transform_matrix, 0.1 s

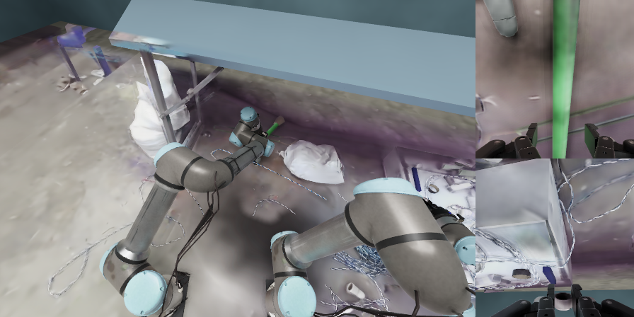R 358 -833 224, 79 -36 -50, 42 91 0, 22. L 841 -164 98, 41 -29 -87, 58 82 0, 58. Camera -49 -37 979, 62 0 -78, 3 -100 2
right matrix: -0.455 0.417 0.787 0.358 0.208 0.909 -0.361 -0.833 -0.866 -0.001 -0.501 0.224; gripper: 0.022
left matrix: -0.709 0.577 0.407 0.841 0.498 0.817 -0.291 -0.164 -0.500 -0.004 -0.866 0.098; gripper: 0.058

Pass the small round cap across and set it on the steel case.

right matrix: -0.437 0.487 0.756 0.342 0.244 0.873 -0.422 -0.877 -0.866 0.000 -0.501 0.188; gripper: 0.000
left matrix: -0.713 0.569 0.408 0.844 0.493 0.822 -0.285 -0.162 -0.498 -0.002 -0.867 0.094
